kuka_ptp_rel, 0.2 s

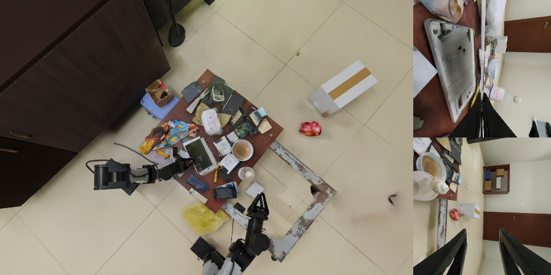R joints -5 63 42 7 -29 -97, 370 -259 279, 89 41 -21, 19 9 98, 47. L joints -47 101 21 58 -22 -98, 307 69 70, 86 -38 -35, 32 -15 94, 3. Camera 302 -34 1282, 12 10 -99, 64 -77 0

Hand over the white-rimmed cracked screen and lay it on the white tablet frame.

R: GRIP(48.9)
L: PTP_REL {A1 -0.19, A2 1.28, A3 0.23, A4 1.00, A5 -0.18, A6 -0.08}
L: GRIP(0.0)
